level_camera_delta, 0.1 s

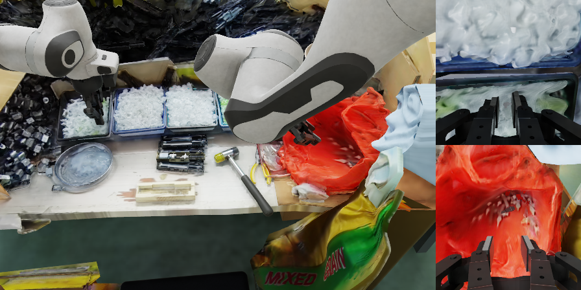R 194 574 579, 68 72 13, 18 0 -98, 30. L -342 675 757, 0 100 -1, 8 -1 -100, 13. Camera 727, -1 72 69, 100 2 0

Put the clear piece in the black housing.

L499491498500500500487
